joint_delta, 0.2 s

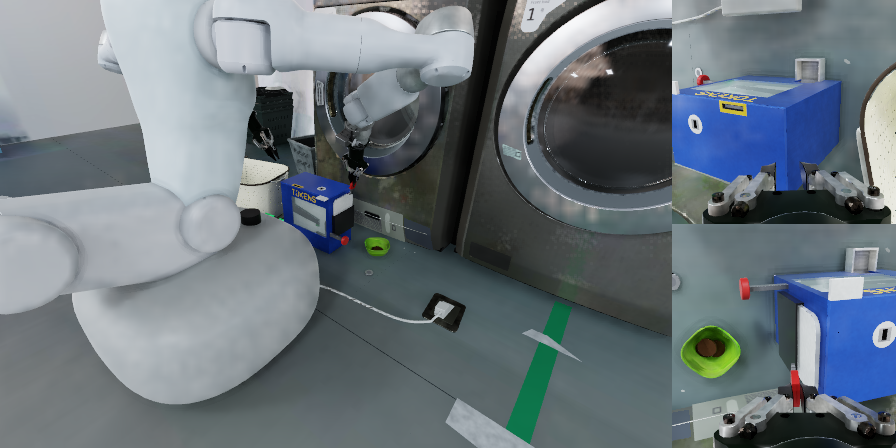R joints 26 44 -83 106 -36 13 -44, 467 -95 287, 25 27 -93, 1 96 28, 7. L joints 12 -11 40 -101 55 -46 14, 426 261 322, 21 -52 -83, 0 85 -53, 22. Camera -395 -740 728, 67 56 -49, 64 -77 0

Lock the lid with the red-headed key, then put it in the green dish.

R440442479396420562698493 L500500500500500500500501
